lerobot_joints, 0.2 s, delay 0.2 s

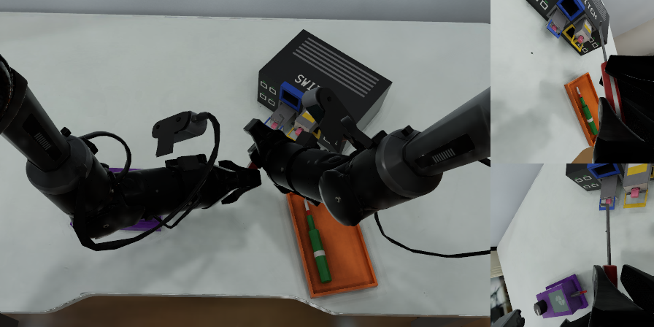R joints 43 118 -42 13 -27 66, 323 -34 139, 58 37 -73, -41 -64 -65, 26. L joints -36 127 -38 26 -53 -59, 287 -10 138, 38 -75 -54, -24 -65 72, 13. Camera 1 0 707, 48 -1 -88, 0 -100 1
{"right_j1.pos": 43.3, "right_j2.pos": 117.6, "right_j3.pos": -41.9, "right_j4.pos": 13.2, "right_j5.pos": -27.0, "right_j6.pos": 66.2, "right_grip.pos": 26, "left_j1.pos": -36.2, "left_j2.pos": 127.3, "left_j3.pos": -38.0, "left_j4.pos": 25.8, "left_j5.pos": -53.1, "left_j6.pos": -58.8, "left_grip.pos": 14}

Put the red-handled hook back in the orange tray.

{"right_j1.pos": 43.2, "right_j2.pos": 117.8, "right_j3.pos": -42.0, "right_j4.pos": 13.2, "right_j5.pos": -27.2, "right_j6.pos": 66.2, "right_grip.pos": 22, "left_j1.pos": -36.2, "left_j2.pos": 127.3, "left_j3.pos": -38.0, "left_j4.pos": 25.8, "left_j5.pos": -53.1, "left_j6.pos": -58.8, "left_grip.pos": 0}
